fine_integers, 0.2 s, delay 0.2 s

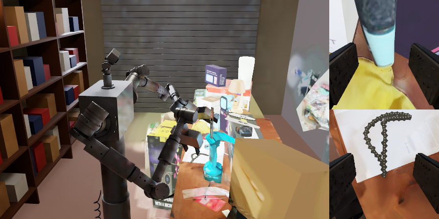R 447 32 73, 23 45 -87, 90 -44 1, 61. L 565 455 74, 66 44 -60, 71 -62 33, 52. Base. Head 12 42. Camera 474 -1288 781, -12 93 -34, 99 13 0
44700,3212,7263,-23765,-14771,-6435,6063,56477,45492,7419,-24061,-13291,-13613,5239,0,0,0,2102,7342

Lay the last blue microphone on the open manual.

44702,3228,7265,-23766,-14755,-6446,5957,57891,46660,5960,-24064,-13277,-13561,4989,0,0,-1,2085,7326
